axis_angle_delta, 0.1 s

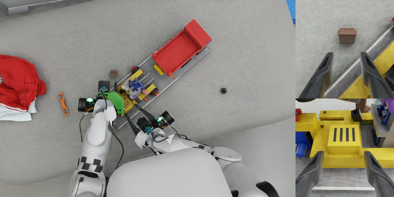R 259 36 53, 83 45 -32, 48 -88 0, 40. L 355 84 57, 74 -25 -62, -30 -95 2, 28. Camera 204 9 1023, 9 -3 -100, -22 -97 1

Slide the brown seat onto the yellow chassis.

right position: 0.3 0.1 -0.1; rotation: 0.12 -0.06 -0.99 0.1; gripper: 4.1
left position: 0.0 0.0 0.0; rotation: -0.71 0.34 0.62 0.1; gripper: 2.7
